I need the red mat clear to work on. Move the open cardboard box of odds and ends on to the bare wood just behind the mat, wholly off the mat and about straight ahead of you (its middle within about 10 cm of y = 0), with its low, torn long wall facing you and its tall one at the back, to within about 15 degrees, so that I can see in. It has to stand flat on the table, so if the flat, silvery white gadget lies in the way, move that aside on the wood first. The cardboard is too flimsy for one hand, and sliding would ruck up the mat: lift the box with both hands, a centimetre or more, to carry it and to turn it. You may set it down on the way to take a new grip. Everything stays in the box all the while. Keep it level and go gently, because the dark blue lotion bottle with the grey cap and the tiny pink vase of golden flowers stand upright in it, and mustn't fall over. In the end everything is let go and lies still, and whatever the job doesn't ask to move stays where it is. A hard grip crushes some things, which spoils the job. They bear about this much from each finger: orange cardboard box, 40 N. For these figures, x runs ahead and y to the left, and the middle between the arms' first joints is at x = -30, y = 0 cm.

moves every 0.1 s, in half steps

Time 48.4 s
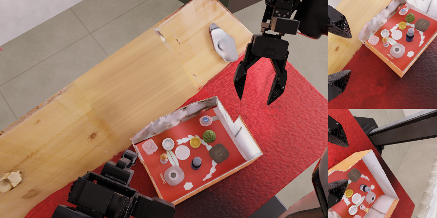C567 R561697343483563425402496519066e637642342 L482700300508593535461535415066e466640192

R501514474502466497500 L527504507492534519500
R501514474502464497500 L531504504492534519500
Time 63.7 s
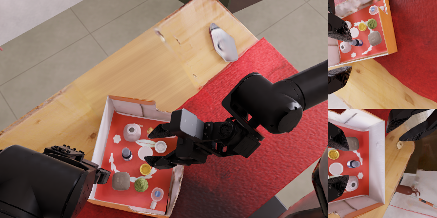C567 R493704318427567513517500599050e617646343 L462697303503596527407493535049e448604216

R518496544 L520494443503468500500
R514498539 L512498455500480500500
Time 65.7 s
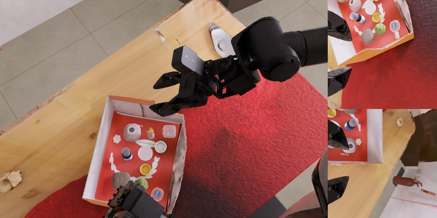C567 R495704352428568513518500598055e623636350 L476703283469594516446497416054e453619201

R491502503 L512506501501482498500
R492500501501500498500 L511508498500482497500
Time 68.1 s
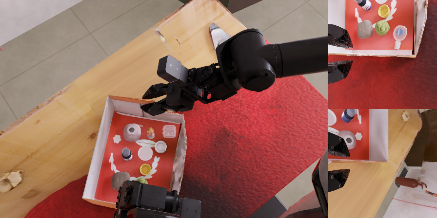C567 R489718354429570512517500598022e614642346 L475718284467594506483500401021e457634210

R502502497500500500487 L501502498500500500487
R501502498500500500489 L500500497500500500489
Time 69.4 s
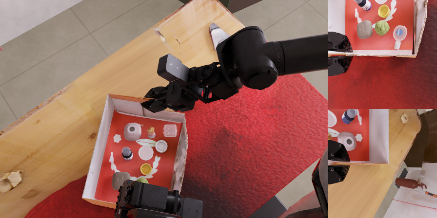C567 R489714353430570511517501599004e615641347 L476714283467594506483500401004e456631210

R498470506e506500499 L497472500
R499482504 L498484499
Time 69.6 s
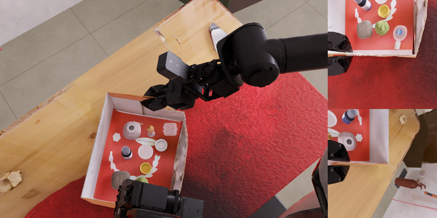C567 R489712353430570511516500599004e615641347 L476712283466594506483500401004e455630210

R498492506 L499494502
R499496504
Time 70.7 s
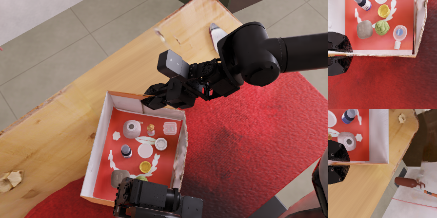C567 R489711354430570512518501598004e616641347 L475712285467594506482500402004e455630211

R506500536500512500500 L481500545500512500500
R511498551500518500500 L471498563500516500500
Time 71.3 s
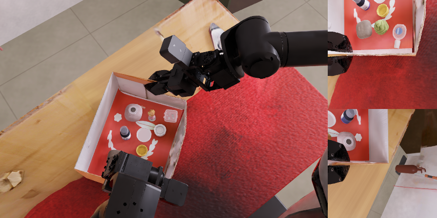C567 R492711366432570523532500595004e617641347 L469712299468594511467500405004e454628218

R511500544500516500500 L469496562502514501500
R511500547500516500500 L466498566502516501500
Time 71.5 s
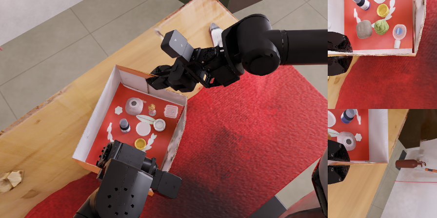C567 R493711371434570527537500593004e617642347 L466712305469594513462500408004e453627221

R509500543500516500500 L469496562502514501500
R507500542500516500500e497512491 L469496562502512501500
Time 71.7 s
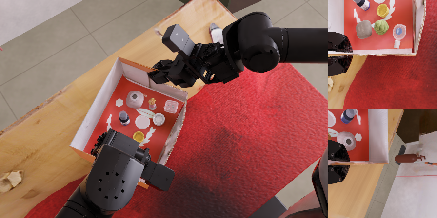C567 R494711375435570531543500590004e617642346 L464712312470594514457500410004e453626225

R509502543500516500500e497514491 L469498566500514503500
R509502540499516502500 L469498562500514503500
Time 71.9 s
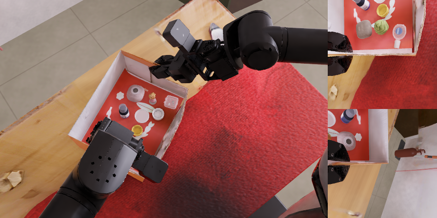C567 R495711380437570534548500588004e616643345 L461712318471594516452500412004e453625229

R507500539499516502500 L469496562502514501500
R509502540500516500500 L469498566502514501500
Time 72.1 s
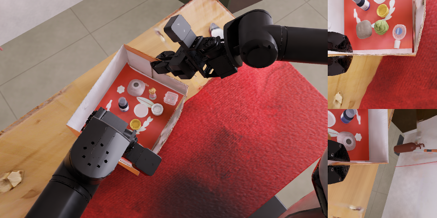C567 R496711384439570538553500585004e616644345 L459712324472594518447500415004e454624233

R507500539500514500500 L471496563502514501500
R506502536500516500500 L471498563502514501500
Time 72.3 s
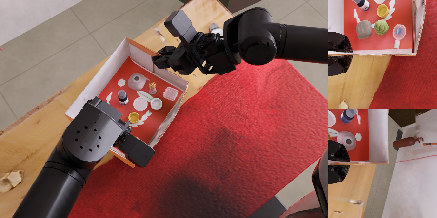C567 R497711388441570541557499582004e615644345 L457712331473594520442501419004e455623238

R508502537500516500500 L469498569500514503500
R506502533497514500500 L471498563500514503500
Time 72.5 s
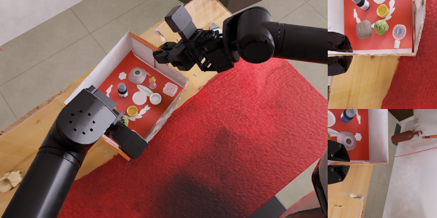C567 R498711393444570545562499578004e614644345 L455712337474594521437500422004e456622244

R506500533497514500500 L471498563502514501500
R505500535500516500500 L469498569500514503500
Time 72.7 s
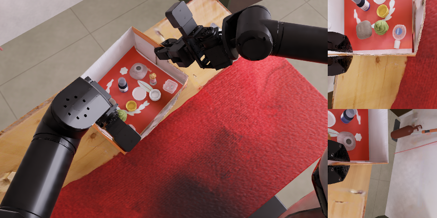C567 R499712396447570548566500575004e613644345 L452712344476594523433501426004e458621250

R502498536500516500500 L470494567500512503500e531494563
R503500531499514502500 L471496563500512503500e536494564
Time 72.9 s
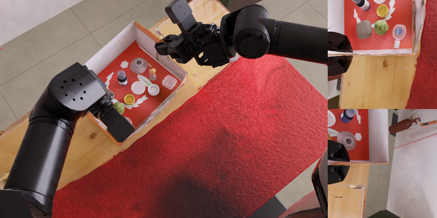C567 R500712400449570551570500571004e612645344 L450712350477594524429500429004e462620257

R502500528499512502500 L474500558502512501500
R500502524500512500500 L477498550500510503500
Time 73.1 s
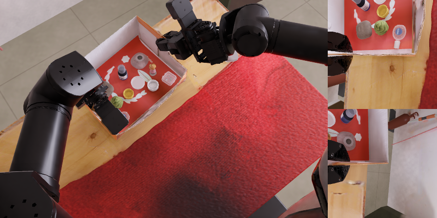C567 R501712403452570553574500568004e610645344 L449712356478594525426501433004e465619263

R496502509e486508493 L482498526
R497506505500504500500 L485504521500504503500
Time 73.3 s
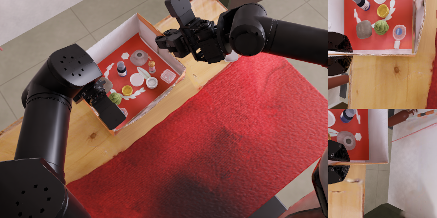C567 R501711405453569555575499566004e609645343 L448712358478594526425501434004e468618267

R498514506 L488512521
R499514504497502500500 L489510516500504503500
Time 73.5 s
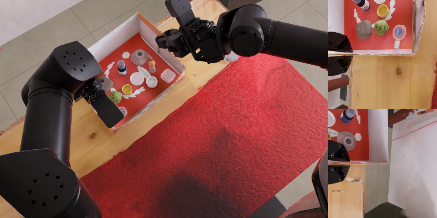C567 R501713406454570555576499565004e608646343 L447714360479594526424501435004e471618270

R497516498 L490510508
R495516494 L489512502
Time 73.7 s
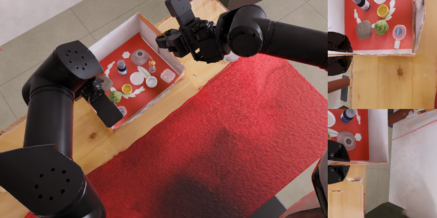C567 R501714407454570555577500564004e608646343 L447715361479594527423501436004e472619271

R497518493 L493514500
R499516492 L494512498
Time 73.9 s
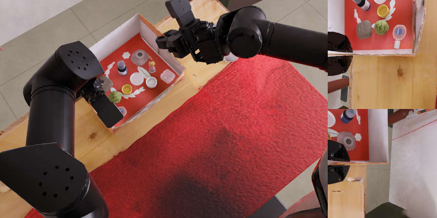C567 R501715407454570555577500564004e608646343 L447716361479594527423501436004e473619272

R496514492 L494512498
R496516492 L494512498
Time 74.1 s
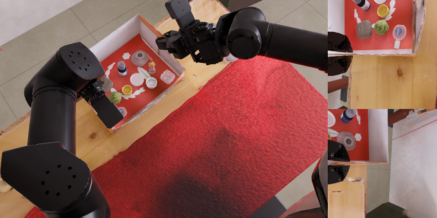C567 R501716407454570555577500564004e607646342 L447717361479594527423501436004e474619272

R497518493 L494514498
R497516493 L494512498
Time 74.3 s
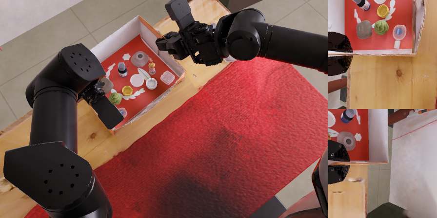C567 R501717407454570555576500564004e607647342 L447718361479594527423501436004e474620272

R497510493 L494508498
R497506493 L494504498
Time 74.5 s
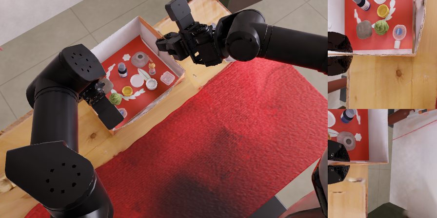C567 R501718407454570555576500564004e607647342 L447718361479594527424501436004e475620273

R497506493 L494502498
R497506493 L494502498
R497504493 L494502498
R497504493 L494502498
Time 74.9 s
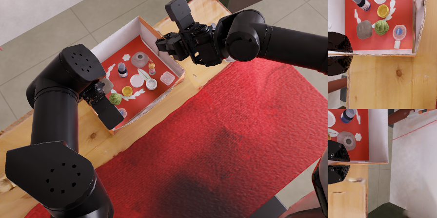C567 R501718407454570555577500564004e607647342 L447718361479594527423501436004e475620273

R499504494 L494502498
R499502494 L496502499
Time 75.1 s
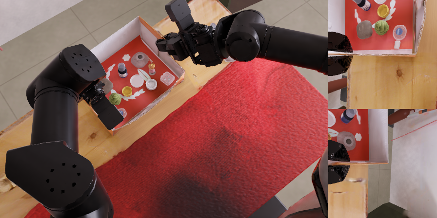C567 R501718406454570555576500564004e607647342 L447718361478594527423501436004e475620273

R498502496 L497502498
R498502496 L497502498
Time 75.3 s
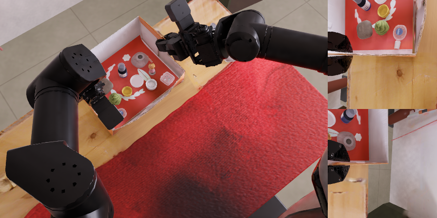C567 R501718406454570555576500564004e607647342 L447718361478594527423501436004e475620273

R498502496 L497502498
L497502498
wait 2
R500502497500500500522 L497502498500498500521
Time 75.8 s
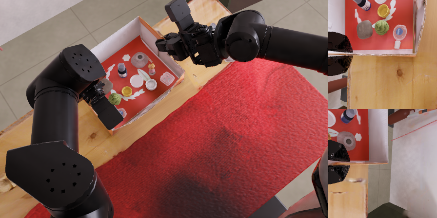C567 R501718406454570555576500565006e607647342 L446718361478594527424500435006e475620272

R500502497500500500522 L497502498500498500521
R502498501500500500517 L503502500498500499517
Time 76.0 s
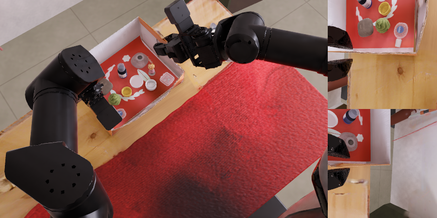C567 R501719405454570554576500565022e607647341 L445719361477594526424500435021e475620273

R500492507502502501506 L508500503498502499507
R500492507 L509498504
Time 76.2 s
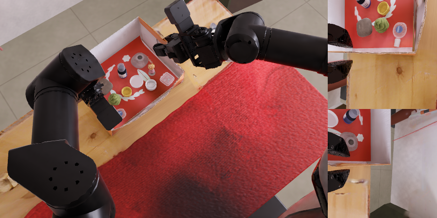C567 R501719405454570554576500565025e607647341 L446719361478594526424499435024e475620273

R498494506 L505498503
R498496503
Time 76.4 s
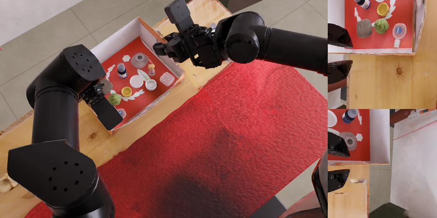C567 R501719406454570555576500564025e607647341 L446719361477594526424499435025e475620273

hold
R504482498500500500521 L504486501500500500520
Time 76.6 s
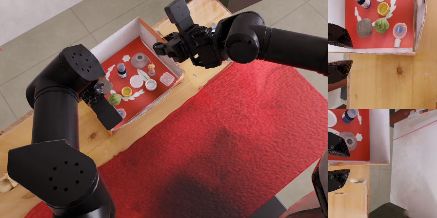C567 R501718405454570555577500564027e607647342 L446719361477594526424499435027e475620273

R507470493500500500521 L506474499500500500520
R516444484500500500525 L505450493501500498525
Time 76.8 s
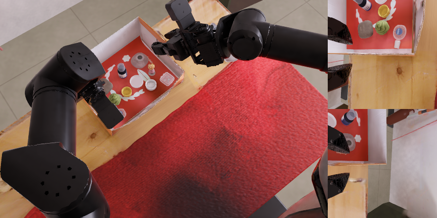C567 R502714404454570555577500564043e609646343 L447715360477594525424499435043e472619271

R525430474500500500515 L506432487501500498515
R536422469500500503509 L506422485503500500509
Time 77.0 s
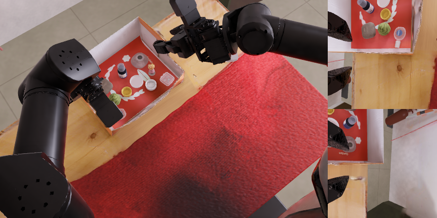C567 R505706402454570555577500564053e614645344 L447708358477594525424499435053e467616266

R547426464 L509422480
R556436461 L508428471
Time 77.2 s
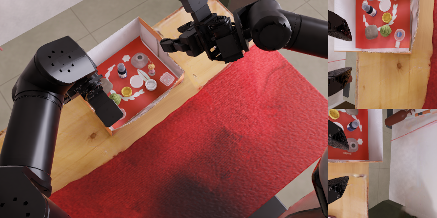C567 R510698398454570555577500564055e621645344 L448701356477594525424499435054e463614261

R556442461e561502489 L504432466
R546464469e545506488 L503450471
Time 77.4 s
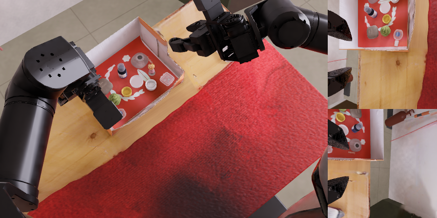C567 R515693394454570555577500564055e627644343 L448694352478594526424500435054e459612257

R532476478 L502466480
R520492489 L502484490
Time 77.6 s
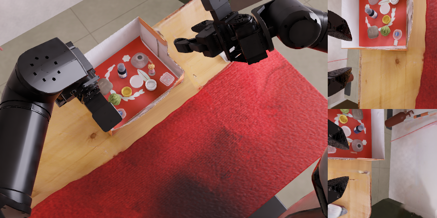C567 R518691393454569555577500564055e630644343 L449692350478594526424500435054e457611254

R507500497 L500494497
R501504498
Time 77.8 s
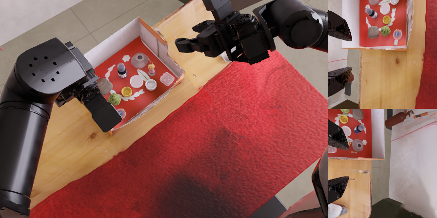C567 R518690392454569555577500564055e630644343 L449691350478594526424500435054e457611254

hold
hold
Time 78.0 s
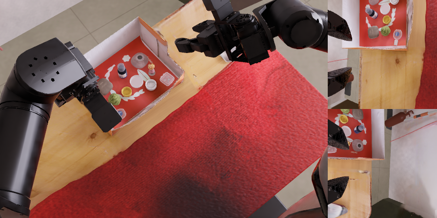C567 R518690392454569555577500564055e630644343 L449691350478594526424500435054e457611254

hold
hold
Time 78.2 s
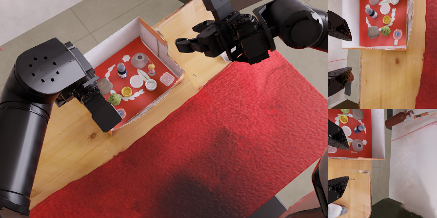C567 R518690392454569555577500564055e630644343 L449691350478594526424500435054e457611254

hold
hold
